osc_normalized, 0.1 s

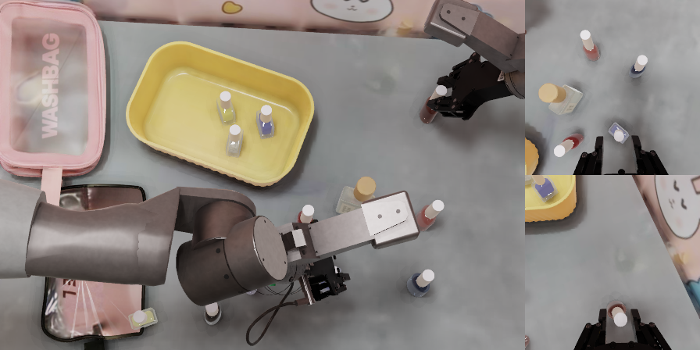R 564 -174 76, 16 44 -88, 94 -34 0, 29. L 309 -43 115, 17 -45 -88, -94 -35 0, 33. Camera 147 30 966, 30 3 -95, 10 -99 0

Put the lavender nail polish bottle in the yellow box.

[0.000, 0.000, 0.000, 0.000, 0.000, 0.000, 0.15, -0.001, -0.003, -0.003, 0.000, 0.000, 0.000, 0.02]
